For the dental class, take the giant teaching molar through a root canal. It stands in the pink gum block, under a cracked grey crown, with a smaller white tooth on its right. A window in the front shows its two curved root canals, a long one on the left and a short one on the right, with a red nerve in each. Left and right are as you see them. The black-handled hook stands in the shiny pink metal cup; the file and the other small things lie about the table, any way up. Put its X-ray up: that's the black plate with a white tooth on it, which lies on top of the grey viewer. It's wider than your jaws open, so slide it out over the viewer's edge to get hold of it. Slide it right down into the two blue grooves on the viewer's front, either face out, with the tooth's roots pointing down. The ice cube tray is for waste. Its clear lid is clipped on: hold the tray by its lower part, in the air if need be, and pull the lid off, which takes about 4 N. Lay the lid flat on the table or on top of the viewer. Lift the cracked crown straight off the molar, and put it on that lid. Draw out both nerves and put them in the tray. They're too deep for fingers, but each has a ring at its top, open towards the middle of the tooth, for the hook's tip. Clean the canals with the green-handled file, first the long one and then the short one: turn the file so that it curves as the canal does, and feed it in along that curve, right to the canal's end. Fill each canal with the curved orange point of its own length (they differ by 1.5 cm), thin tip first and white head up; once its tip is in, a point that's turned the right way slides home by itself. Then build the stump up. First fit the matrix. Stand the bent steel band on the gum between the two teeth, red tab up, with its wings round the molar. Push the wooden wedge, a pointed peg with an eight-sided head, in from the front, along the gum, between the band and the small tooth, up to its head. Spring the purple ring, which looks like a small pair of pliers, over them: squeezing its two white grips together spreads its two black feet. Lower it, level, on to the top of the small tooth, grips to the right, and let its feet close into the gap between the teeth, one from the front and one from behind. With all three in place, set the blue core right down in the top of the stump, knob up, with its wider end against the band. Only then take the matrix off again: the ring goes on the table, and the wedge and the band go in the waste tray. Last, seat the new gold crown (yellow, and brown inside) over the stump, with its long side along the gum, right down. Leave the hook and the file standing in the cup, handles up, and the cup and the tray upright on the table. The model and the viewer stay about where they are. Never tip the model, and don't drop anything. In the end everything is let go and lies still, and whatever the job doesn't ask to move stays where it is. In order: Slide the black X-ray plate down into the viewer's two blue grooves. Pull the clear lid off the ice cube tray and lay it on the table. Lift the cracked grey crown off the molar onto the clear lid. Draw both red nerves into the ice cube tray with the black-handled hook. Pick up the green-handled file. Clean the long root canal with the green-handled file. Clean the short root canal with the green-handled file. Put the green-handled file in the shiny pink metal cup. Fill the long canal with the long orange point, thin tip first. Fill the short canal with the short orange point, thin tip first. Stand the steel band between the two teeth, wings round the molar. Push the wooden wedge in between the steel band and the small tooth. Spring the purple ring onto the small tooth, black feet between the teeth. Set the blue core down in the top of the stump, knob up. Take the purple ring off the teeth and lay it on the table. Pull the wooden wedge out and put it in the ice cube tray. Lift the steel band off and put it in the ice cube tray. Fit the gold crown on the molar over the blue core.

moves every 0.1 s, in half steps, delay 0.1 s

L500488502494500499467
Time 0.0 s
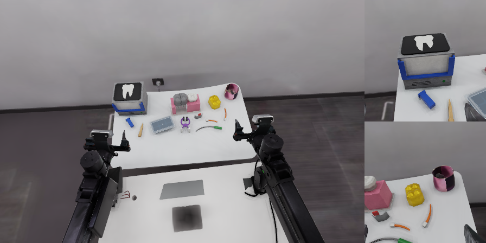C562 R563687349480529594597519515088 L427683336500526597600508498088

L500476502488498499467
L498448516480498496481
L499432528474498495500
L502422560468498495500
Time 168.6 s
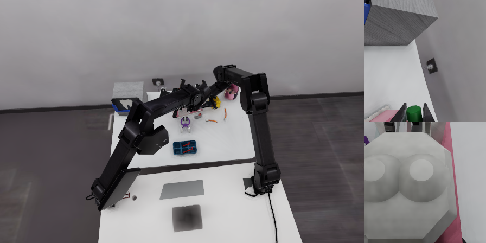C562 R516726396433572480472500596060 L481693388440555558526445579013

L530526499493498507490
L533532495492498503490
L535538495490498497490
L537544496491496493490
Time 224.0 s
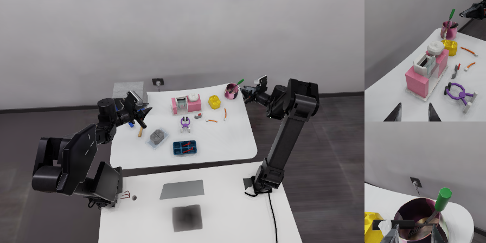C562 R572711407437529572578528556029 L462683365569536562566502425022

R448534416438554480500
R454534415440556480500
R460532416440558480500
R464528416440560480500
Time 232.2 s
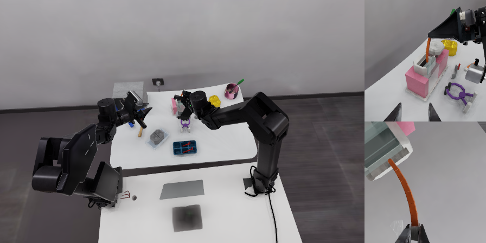C562 R497689392462536585418444487008 L462683365569536562566502425022

R499478510510504501493
R501476508508504503493
R501476508508506505493
R501478508508506505493
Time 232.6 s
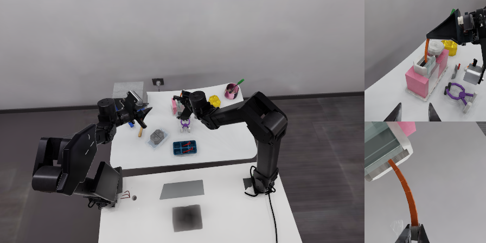C562 R496689392462536585418445486008 L462683365569536562566502425022

R501478508508506505493
R501482508506504503493
R501488506
R502492502
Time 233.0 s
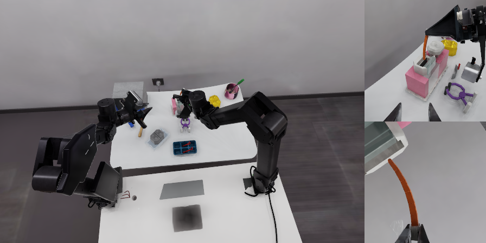C562 R496687393463534587418445486008 L462683365569536562566502425022

R502496500
R500496500
hold
hold
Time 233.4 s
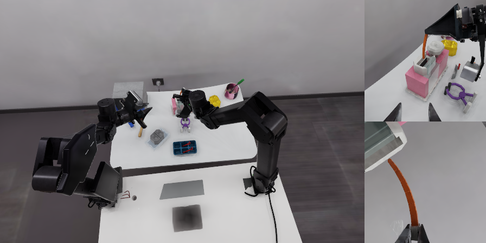C562 R496686393463533587418444486008 L462683365569536562566502425022

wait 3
R498506500501498508493
R498510498500496516493
R496524500501498512493
R494536499
R494540499
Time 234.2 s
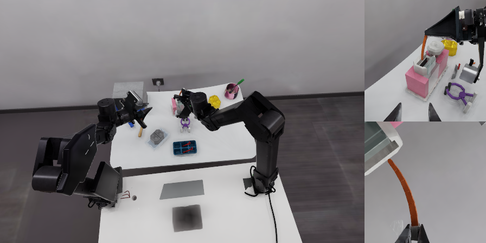C562 R496689393461529587421440485008 L462683365569536562566502425022

R494540499
R496538500
R498538498498500500493
R500524498
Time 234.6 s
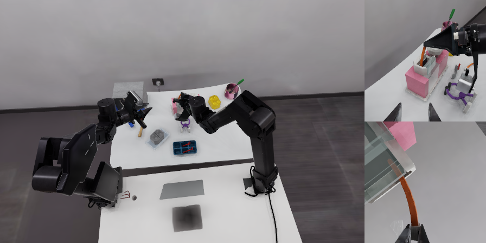C562 R495696393460529587421440484008 L462683365569536562566502425022

R500512498
R500506500
R500508500
R500508498
R500508498
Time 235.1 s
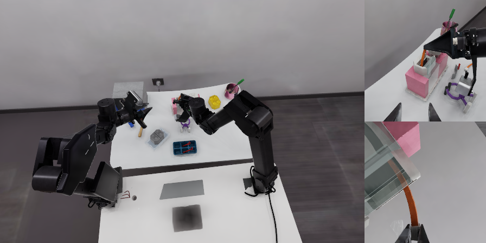C562 R495696393460530587421440484008 L462683365569536562566502425022

R500506500
R500504500
hold
hold
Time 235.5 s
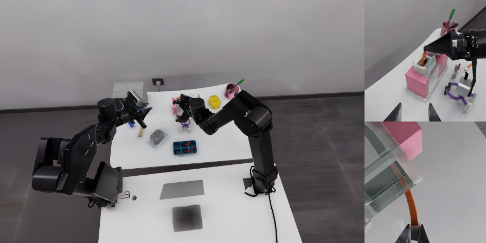C562 R495697393460530587421440485008 L462683365569536562566502425022

hold
R502502500
R502504498498500498493
R502506500
R500510500
R500512500
R498512502
R498508502498500498493
R498510502
